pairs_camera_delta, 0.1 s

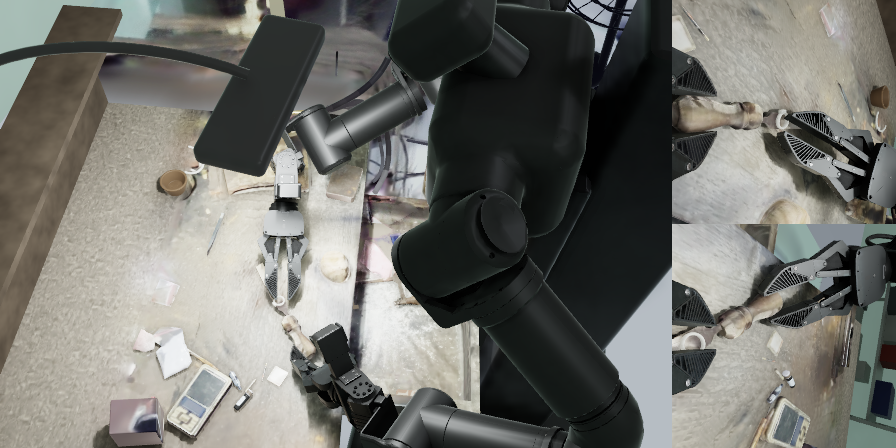R -107 132 1290, 0 99 -12, -99 -2 -12, 21. L -54 226 1237, -44 -25 86, 84 -44 30, 32. Camera 1174, 1 -56 -83

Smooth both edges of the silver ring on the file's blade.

R: position x=+6 y=+6 z=+0 rotation rx=+0.1 ry=+0.2 rz=-0.6 grip=-21 | L: position x=+0 y=+0 z=+0 grip=-32
